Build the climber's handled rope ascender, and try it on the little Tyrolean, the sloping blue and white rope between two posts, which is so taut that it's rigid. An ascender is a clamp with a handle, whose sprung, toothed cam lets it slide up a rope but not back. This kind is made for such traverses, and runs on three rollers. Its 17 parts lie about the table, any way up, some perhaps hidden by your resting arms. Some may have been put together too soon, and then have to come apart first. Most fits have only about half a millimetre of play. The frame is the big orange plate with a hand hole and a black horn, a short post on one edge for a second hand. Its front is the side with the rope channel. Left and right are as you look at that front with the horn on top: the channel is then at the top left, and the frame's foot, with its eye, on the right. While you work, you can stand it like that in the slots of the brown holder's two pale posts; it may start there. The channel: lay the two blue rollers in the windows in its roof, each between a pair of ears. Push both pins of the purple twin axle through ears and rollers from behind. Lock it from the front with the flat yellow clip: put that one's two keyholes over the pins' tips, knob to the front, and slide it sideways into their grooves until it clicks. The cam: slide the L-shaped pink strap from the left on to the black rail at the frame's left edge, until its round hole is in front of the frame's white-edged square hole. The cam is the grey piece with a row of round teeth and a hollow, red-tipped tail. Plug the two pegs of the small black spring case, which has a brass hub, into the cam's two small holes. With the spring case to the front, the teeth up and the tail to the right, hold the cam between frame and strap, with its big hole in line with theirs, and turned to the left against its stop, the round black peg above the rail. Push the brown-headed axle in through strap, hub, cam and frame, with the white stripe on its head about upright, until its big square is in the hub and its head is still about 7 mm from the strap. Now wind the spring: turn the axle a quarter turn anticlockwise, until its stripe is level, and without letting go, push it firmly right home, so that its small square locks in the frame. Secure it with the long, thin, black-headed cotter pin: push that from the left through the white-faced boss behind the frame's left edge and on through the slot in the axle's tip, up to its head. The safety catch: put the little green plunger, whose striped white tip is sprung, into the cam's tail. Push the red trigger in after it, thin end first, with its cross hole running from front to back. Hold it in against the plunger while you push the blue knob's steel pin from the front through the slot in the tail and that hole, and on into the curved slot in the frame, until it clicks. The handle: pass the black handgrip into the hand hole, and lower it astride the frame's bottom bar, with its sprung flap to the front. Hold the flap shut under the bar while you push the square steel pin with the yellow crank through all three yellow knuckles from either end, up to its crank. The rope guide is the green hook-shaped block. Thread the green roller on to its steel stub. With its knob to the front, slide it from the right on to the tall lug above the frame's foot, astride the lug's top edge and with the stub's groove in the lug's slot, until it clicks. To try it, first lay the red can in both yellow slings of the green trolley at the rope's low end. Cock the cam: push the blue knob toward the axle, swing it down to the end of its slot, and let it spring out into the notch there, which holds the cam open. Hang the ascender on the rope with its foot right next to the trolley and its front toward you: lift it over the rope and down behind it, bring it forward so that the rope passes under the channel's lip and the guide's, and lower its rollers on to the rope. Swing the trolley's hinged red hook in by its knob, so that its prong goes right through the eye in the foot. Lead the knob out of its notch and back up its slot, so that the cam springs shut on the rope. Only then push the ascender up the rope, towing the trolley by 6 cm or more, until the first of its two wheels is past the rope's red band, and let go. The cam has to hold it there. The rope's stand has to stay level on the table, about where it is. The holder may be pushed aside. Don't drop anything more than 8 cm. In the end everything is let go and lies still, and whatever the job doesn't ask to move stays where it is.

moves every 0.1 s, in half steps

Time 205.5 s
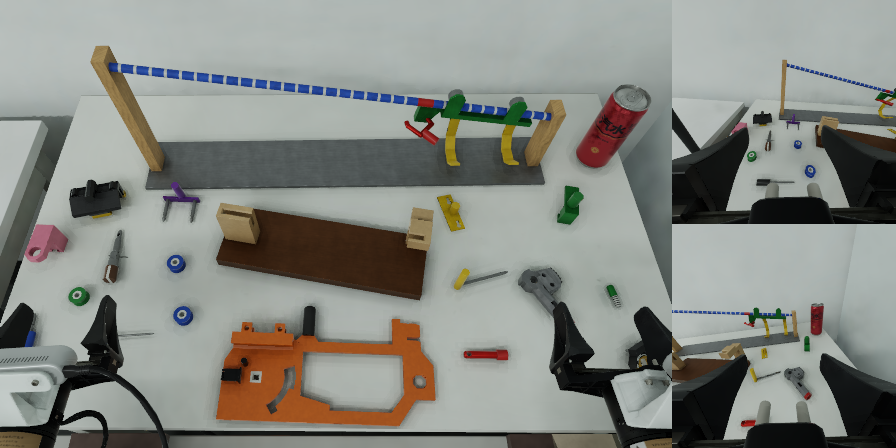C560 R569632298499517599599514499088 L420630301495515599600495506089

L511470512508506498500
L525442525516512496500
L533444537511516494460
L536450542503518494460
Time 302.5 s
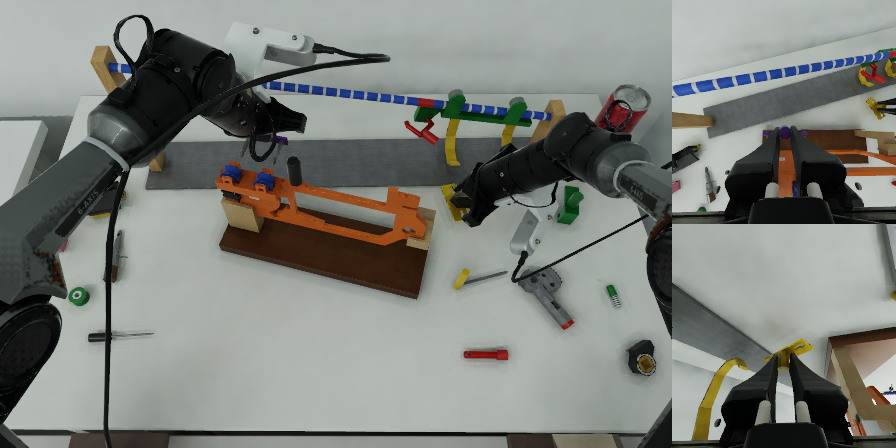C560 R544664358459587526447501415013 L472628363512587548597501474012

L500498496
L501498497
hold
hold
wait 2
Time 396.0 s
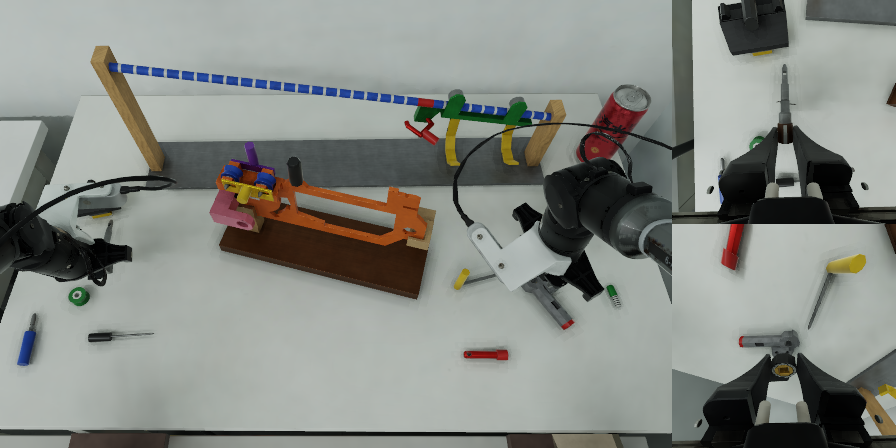C560 R570661323518598506454503589030 L408666330495595530600502508018

R506498520511490494490
R506498515507492496490
R503498510505496497490
R500498504
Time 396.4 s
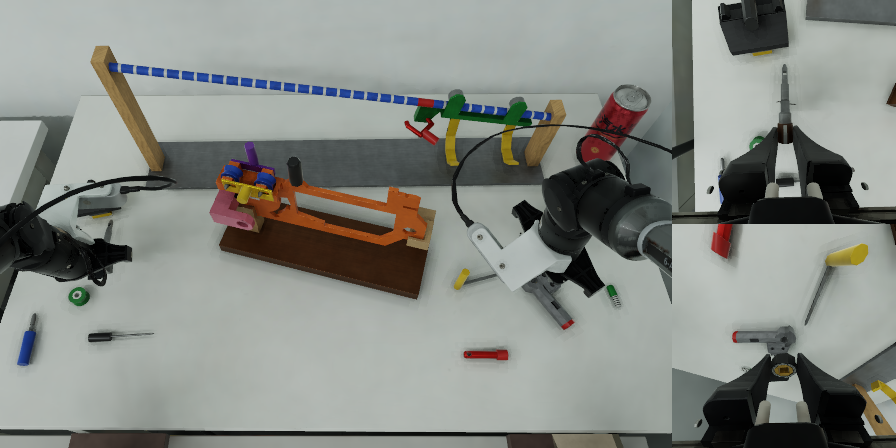C560 R571661325520598510451501587030 L408666330495595530600502508018

hold
hold
hold
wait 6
R496506500503498501490
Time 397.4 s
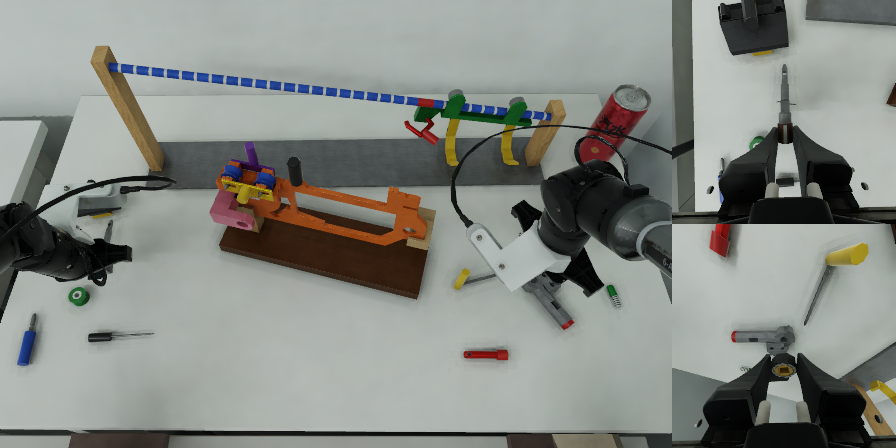C560 R571661325520597510451501587030 L408666330495595530600502508018

R491512500
R491512500504498500490
R491512500
R492514498504500498490
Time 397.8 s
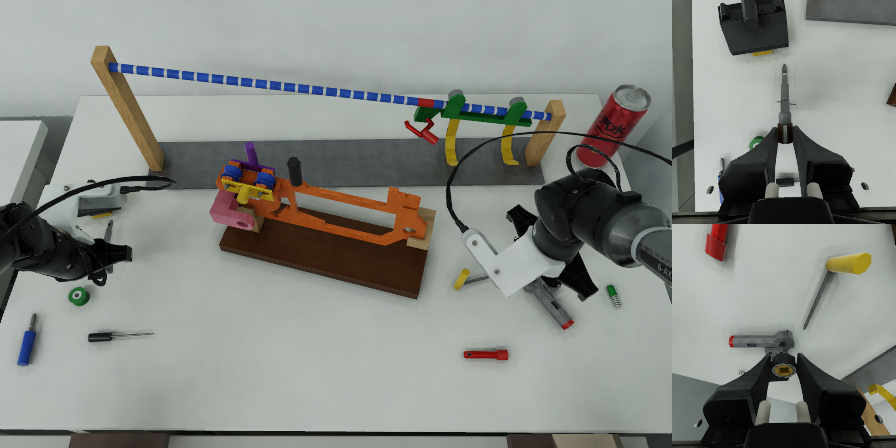C560 R569663325520597512450499587030 L408666330495595530600502508018

R496512497
R496512497
R496510497499502498490
R495510496
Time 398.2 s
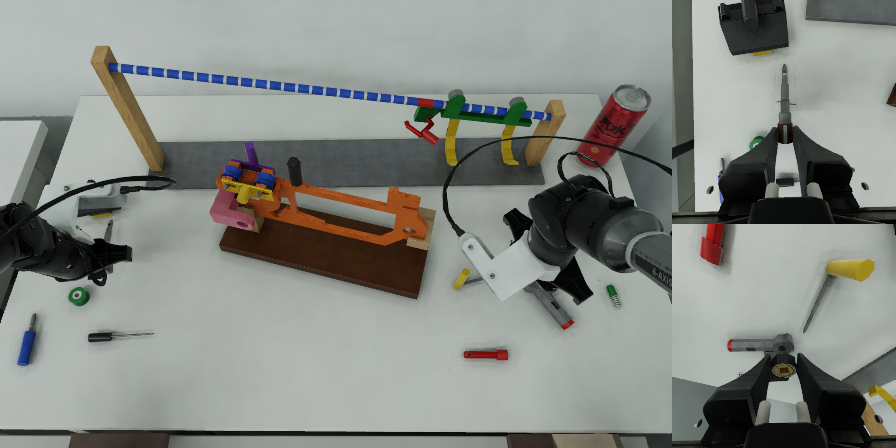C560 R568664325521597513450499587030 L408666330495595530600502508018

R497512495
R500512496
R501510497
R501508497
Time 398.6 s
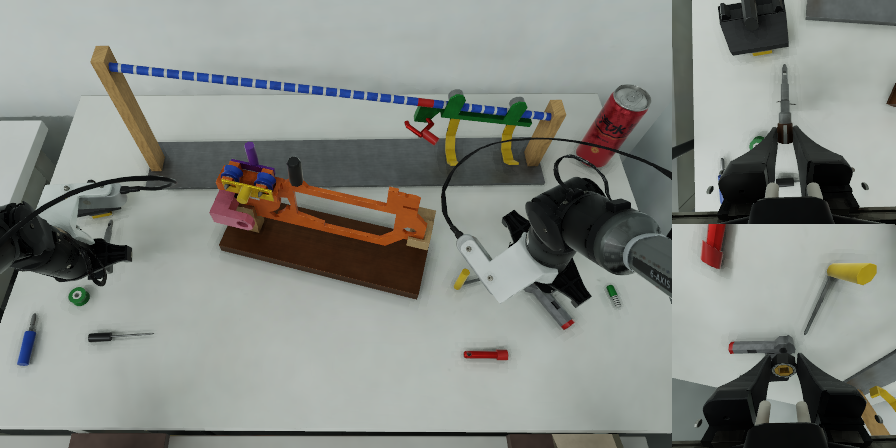C560 R568664324521597513451499587030 L408666330495595530600502508018

R501508497
R501506497
hold
hold
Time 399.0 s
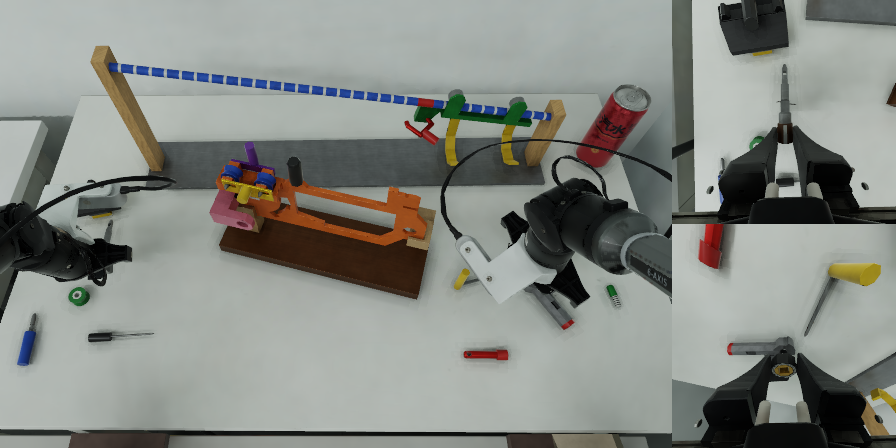C560 R568665324521597513451499587030 L408666330495595530600502508018

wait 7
R499502503
R499504503
R499506503
R499506503
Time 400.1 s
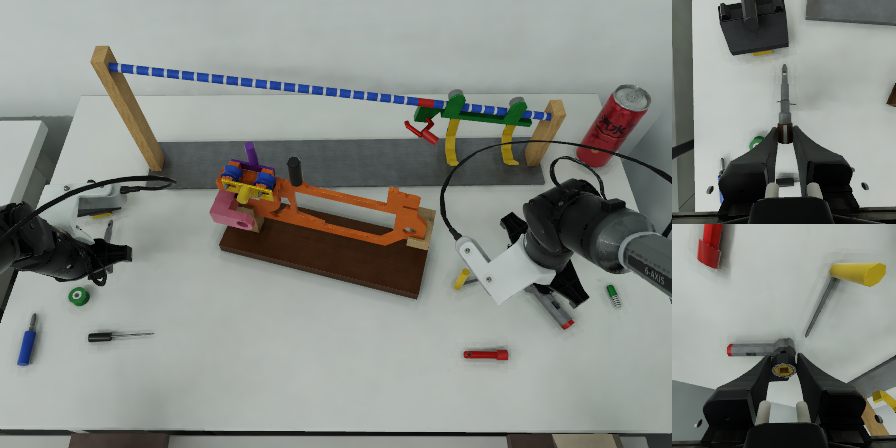C560 R568666324521597512451500587030 L408666330495595530600502508018

R499506503
R498508501502500499490
R499510498
R500512496500502500490
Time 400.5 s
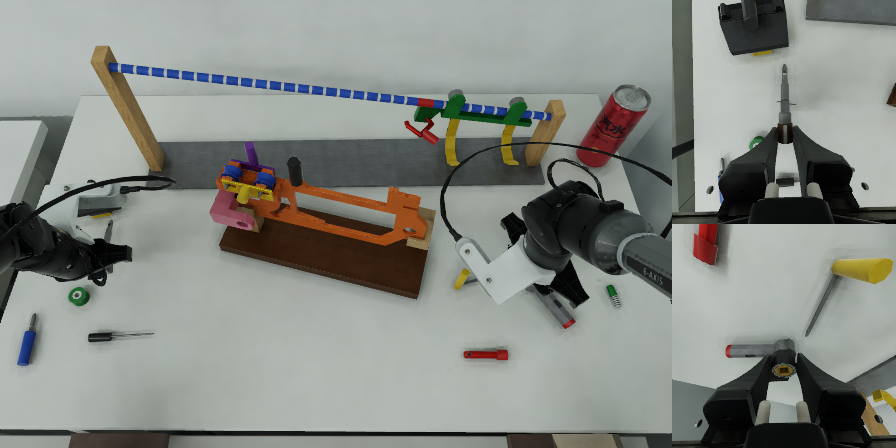C560 R569666324522597513451500587030 L408666330495595530600502508018

R498510496
R498510496
R498510496
R498510496
R498510496
R498510496
R498510496
R498508496
R498508496
R498508496
R498508496
R498508496
R498508496
R501506497497500504490
R501504497497502506490
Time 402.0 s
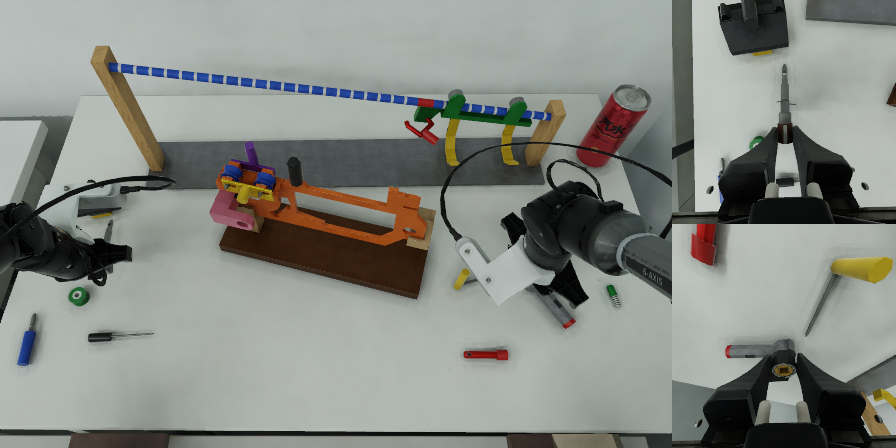C560 R569666324523596514451499587030 L408666330495595530600502508018

R501502497498502508490
R503498496498502508490
R501498497497502511490
R501496497495502512490
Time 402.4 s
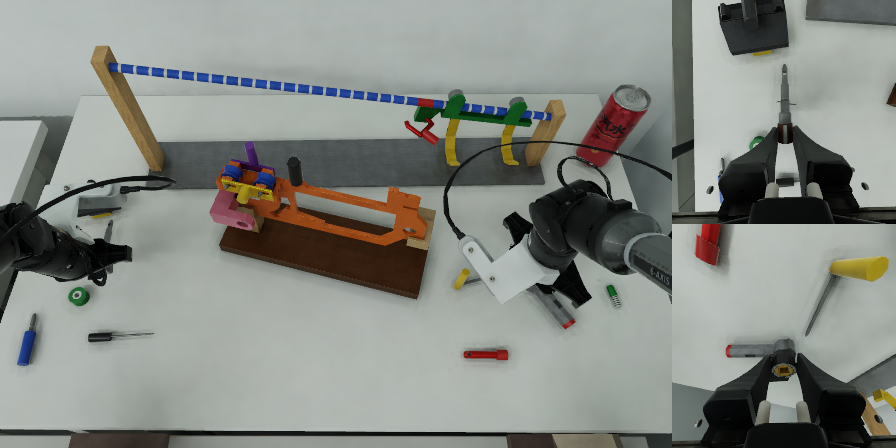C560 R569666324519597513451498587030 L408666330495595530600502508018

R501498497494502510490
R501498497494502510490
R497498499494502510490
R498498501494502510490
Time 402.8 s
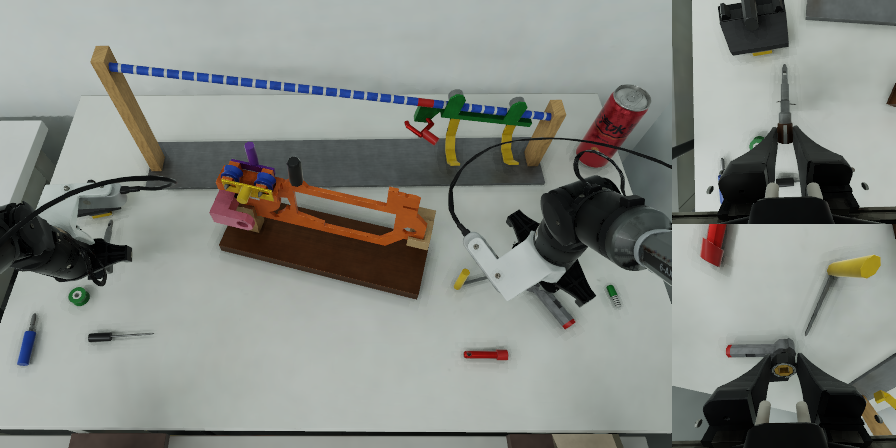C560 R569666324515598511451497587030 L408666330495595530600502508018

R496500502496502509490
R496502505498502508490
R496504505499500507490
R496506502498500505490
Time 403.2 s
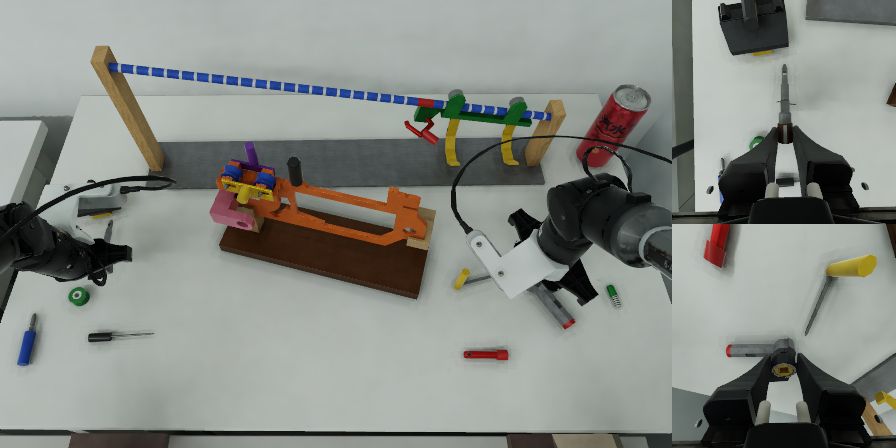C560 R569666324513599510451497587030 L408666330495595530600502508018

R496508500496502505490
R497512499496502505490
R497510499496502505490
R497510499496502505490
